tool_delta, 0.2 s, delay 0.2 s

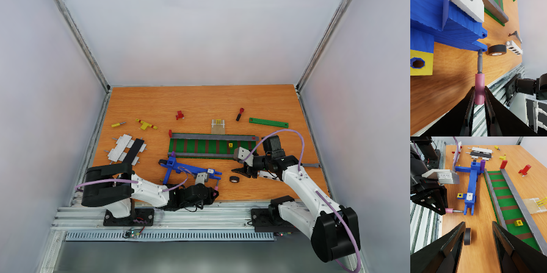R 128 820 360, -76 61 21, 20 -8 98, 45. L 42 907 264, 69 65 32, 71 -68 -17, 13. Camera 944, 0 85 52, 100 0 0

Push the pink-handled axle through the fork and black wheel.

R443485479508491501501 L500500500500500500487
